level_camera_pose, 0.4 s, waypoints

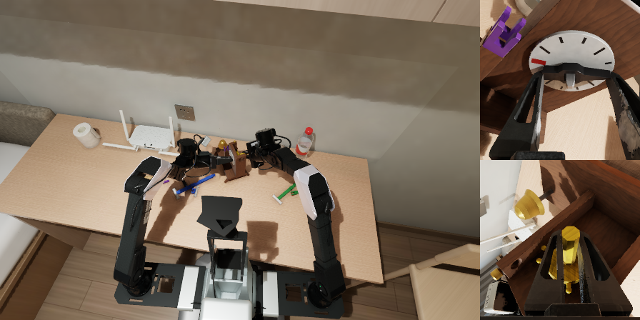R 35 863 608, -54 68 50, 25 69 -68, 12. L -36 863 579, 96 19 22, 29 -70 -65, 50. Camera 989, 1 83 56, 100 -2 0
R509716402446568550525569432012 L491716395596519522529430435050

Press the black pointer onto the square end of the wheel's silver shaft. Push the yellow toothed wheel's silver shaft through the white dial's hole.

R508716401445568549525569433023 L492715395596519522529430435062
